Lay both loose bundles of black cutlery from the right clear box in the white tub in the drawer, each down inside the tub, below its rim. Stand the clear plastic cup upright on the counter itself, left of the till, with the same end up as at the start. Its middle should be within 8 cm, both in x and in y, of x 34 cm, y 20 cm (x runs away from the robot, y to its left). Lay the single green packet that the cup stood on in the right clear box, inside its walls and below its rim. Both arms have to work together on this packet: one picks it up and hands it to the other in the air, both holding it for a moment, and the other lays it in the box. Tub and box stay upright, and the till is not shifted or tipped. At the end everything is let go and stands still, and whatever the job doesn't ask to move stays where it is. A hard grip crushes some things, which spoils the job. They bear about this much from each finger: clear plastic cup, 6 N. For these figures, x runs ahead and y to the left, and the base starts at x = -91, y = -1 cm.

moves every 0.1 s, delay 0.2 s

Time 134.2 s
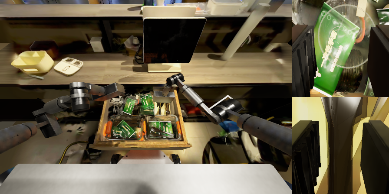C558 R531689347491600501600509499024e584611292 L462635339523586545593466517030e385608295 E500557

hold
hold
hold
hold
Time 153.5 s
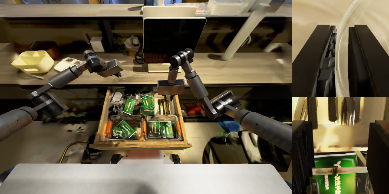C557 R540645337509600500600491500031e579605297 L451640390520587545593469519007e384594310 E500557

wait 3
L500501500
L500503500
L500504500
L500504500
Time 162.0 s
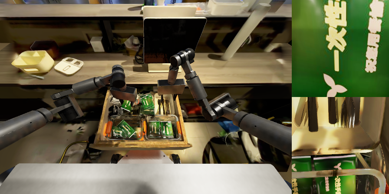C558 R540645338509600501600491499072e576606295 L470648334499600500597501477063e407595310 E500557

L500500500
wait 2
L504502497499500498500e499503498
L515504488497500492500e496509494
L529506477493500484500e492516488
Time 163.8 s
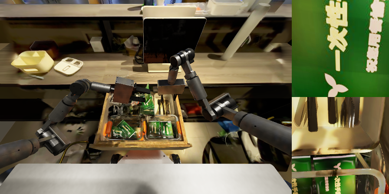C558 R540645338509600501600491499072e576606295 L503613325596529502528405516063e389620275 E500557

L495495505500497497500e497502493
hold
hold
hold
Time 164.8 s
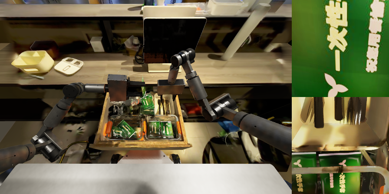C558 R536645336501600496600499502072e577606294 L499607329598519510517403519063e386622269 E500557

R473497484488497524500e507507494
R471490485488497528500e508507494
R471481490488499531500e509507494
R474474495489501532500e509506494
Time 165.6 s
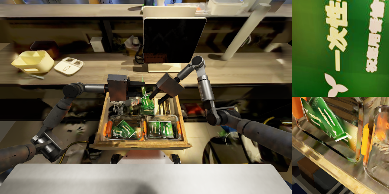C558 R514629329427561470565576496072e583611289 L499607329598519510517403519063e386622269 E500557

R509459521497509528500e509506493
R515463521498509524500e508505494
R516470519499509519500e507504495
R514479515499507513500e505503496
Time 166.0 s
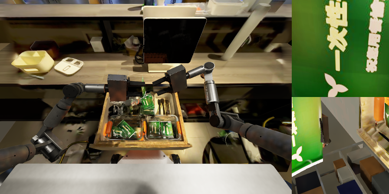C558 R516613337407528477531594488072e586613287 L499607329598519510517403519063e386622269 E500557

R509488509500504508500e503502499
R504496504500501503500e502501500
hold
hold
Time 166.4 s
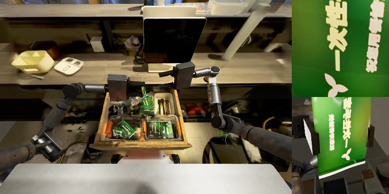C557 R521605342402511485513598485072e588614286 L499607329598519510517403519063e386622269 E500557

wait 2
R489501499e499502498
R464503497e499504495
R448508494e499505494
R458509491e500504495
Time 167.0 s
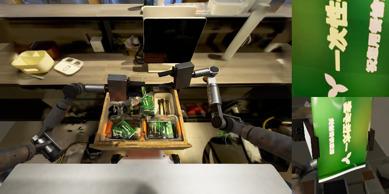C558 R515605343402511486513598485072e589615285 L499607329598519510517403519063e386622269 E500557

R482505494e500502497
R496502498
hold
hold
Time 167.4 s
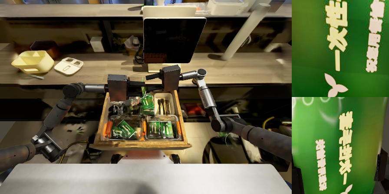C558 R504608340402511484514598485072e588616284 L499607329598519510517403519063e386622269 E500557

hold
R496500500
R492500500
R491500499
R492500499
R493500499
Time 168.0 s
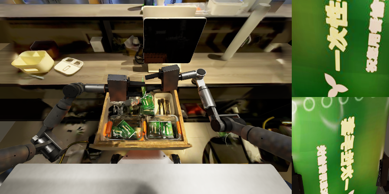C558 R502608340402511485514598485072e587616284 L499607329598519510517403519063e386622269 E500557

R493500499
R495500500
R496502499
R497503499
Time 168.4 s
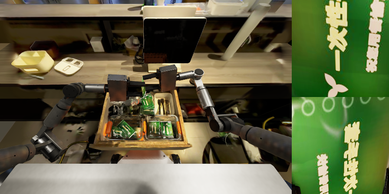C558 R500608340402511485514598485072e586615284 L499607329598519510517403519063e386622269 E500557

R497504499
R498504499
R498503499
R498503499
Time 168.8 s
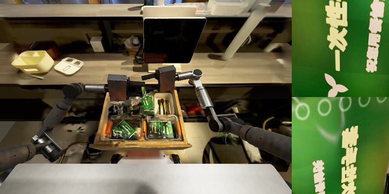C558 R498609340402511485513598485072e585615283 L499607329598519510517403519063e386622269 E500557

R498503499
R498503499e505502500
R498501500500501503500e504503497
R498500500499501506500
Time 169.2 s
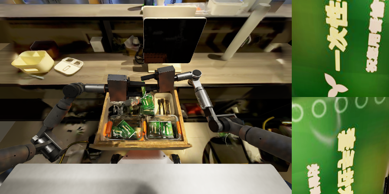C558 R496609339402511484513598485072e585616283 L499607329598519510517403519063e386622269 E500557

R497500499498501508500
R497500499499502508500
R497500500499502507500
R497498500498502512500
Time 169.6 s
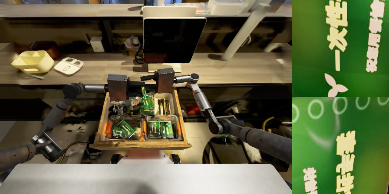C558 R496609339401501487503599485072e584617281 L499607329598519510517403519063e386622269 E500557

R498496500497503518500
R498498499497502511485
R499500500499500502485
R500501500500499500492e505501502
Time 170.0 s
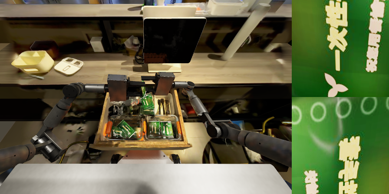C557 R495609339402482490484597481066e582617278 L499607329598519510517403519063e386622269 E500557

R500500500500500500494
R500501500500500500494
R500501500500500500494
R500500500500500500504
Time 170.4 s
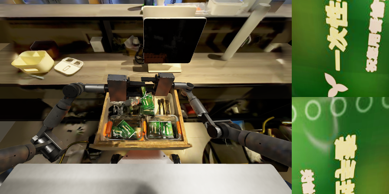C557 R495608339402483490485597482063e582617278 L499607329598519510517403519063e386622269 E500557

hold
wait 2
L500501500499500500514
L500501500499500500510
hold
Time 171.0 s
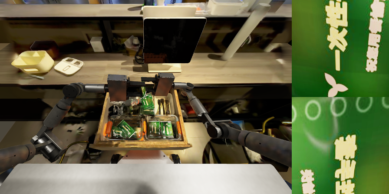C557 R495608339402483490485597481063e582617278 L499607329598519510517403519065e386622269 E500557

hold
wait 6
L479499501e487499494
L433493499498499499500e460495481
L403484493500499500500e440489471
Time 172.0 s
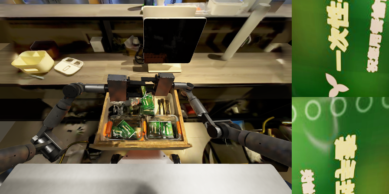C558 R495608339402482490485597482063e582617278 L497607329598519509517403520073e381621267 E500557

L421484489e451488475
L465493494e478494487
L493500498
hold
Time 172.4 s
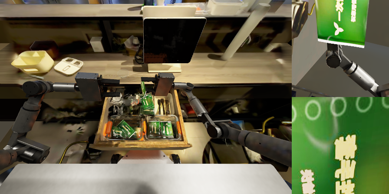C558 R494608339402482489485597481063e582617278 L468602326598519511517403520073e367619261 E500557

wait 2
R498502495502498498500e500500500
R491505480508494494500e500500501
R484510462516488489500e500500503
R482519446524481484500e501498506
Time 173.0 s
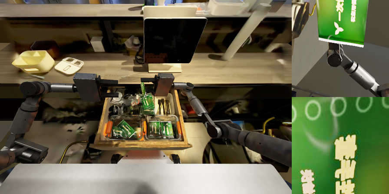C558 R494609337402485487488598484063e582617278 L467602326598519511517404520073e366618260 E500557

R486529437530476480500e501497509
R496541434534474477500e502498509
R509550438537472474500e503498509
R523557449538470472500e503497511
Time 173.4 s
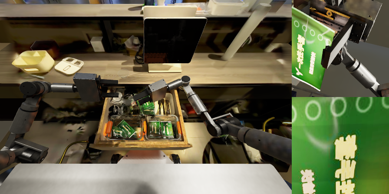C558 R488619313411521459512597522063e583617280 L467602326598519510517404520073e366618260 E500557

R535557465538471473500e503496513
R545552481537472473500e505496512
R549544494536474474500e505496512
R547533505533477477500e505496511
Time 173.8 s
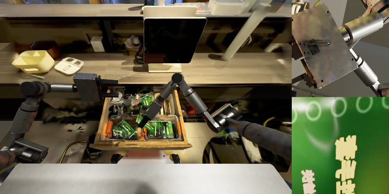C558 R502645293458581459523553582063e584615285 L467602326598519510517404520073e366618260 E500557

R544523512528481480500e505497510
R536514514523485484500e505497509
R526507512517490489500e504498507
R515503508510494494500e503499504
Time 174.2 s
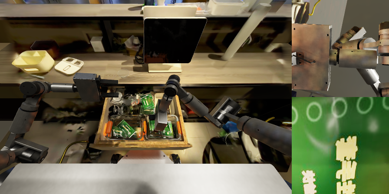C558 R520656296494599491505509599063e586614289 L467602326598519510517404520073e366618260 E500557

R505501503504498498500e501500501
hold
hold
hold
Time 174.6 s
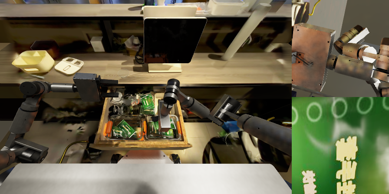C558 R524657298500600500500500600063e587613291 L467602326598519510517404520073e366618260 E500557

hold
R499509500e502502499
R497530500499500500500e507506494
R497552500e511510489
R502563499e514511487
R506560498e514510488
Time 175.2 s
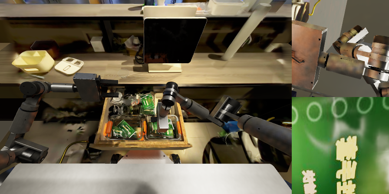C558 R522668299498600500500500600063e589615289 L467602326598519510517404520073e366618260 E500557

R507541497e509507491
R504517498e503503496
R501503499
hold
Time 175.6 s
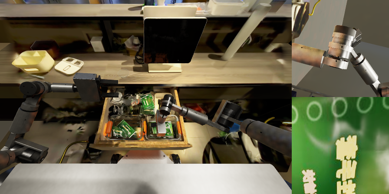C558 R524685298500600500500500600063e593618285 L467602326598519510517404520073e366618260 E500557

hold
hold
R500500500500500500514
R500500500500500500510
hold
